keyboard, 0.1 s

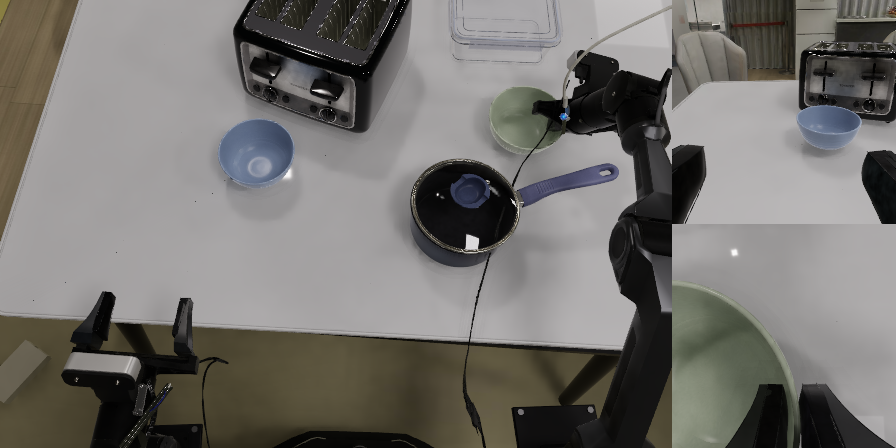R 387 856 568, -10 92 39, 98 16 -14, 5. L -255 719 203, 6 7 100, 100 4 -7, 82. Camera 903, -1 91 40, 100 1 0

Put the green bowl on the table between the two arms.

R> a3 r12 s2 x5
